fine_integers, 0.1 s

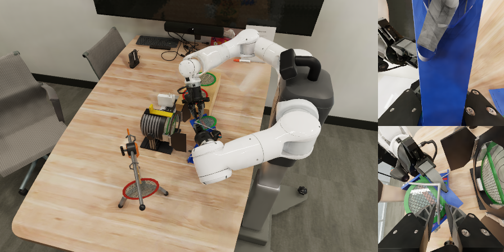R 384 -101 158, -30 44 -85, 92 -10 -38, 22. L 391 -51 130, 55 -80 -21, -33 2 -94, 21. Camera 182 810 1042, 19 -67 -71, -96 -27 0
38390,-10082,15821,-19917,-16409,-728,2176,39096,-5130,12999,-9673,20821,-18225,2057

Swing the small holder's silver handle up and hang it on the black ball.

38182,-9701,15392,-19886,-16398,-735,1536,39087,-5143,13033,-9654,20810,-18248,0
